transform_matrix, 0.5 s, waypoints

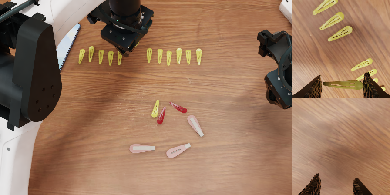R 304 -232 98, 14 9 -99, 51 -86 0, 36. L 424 75 80, 5 5 -100, 88 -48 2, 44. Camera -6 -24 699, 44 8 -90, 7 -100 -6
right matrix: 0.847 0.513 0.136 0.304 0.506 -0.858 0.086 -0.232 0.161 -0.004 -0.987 0.098; gripper: 0.036
left matrix: 0.476 0.878 0.047 0.424 0.877 -0.478 0.045 0.075 0.063 0.020 -0.998 0.080; gripper: 0.044

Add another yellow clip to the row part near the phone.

right matrix: 0.847 0.513 0.138 0.304 0.506 -0.859 0.083 -0.233 0.162 -0.001 -0.987 0.098
left matrix: 0.114 0.993 0.011 0.440 0.991 -0.115 0.064 0.085 0.065 0.004 -0.998 0.054; gripper: 0.037
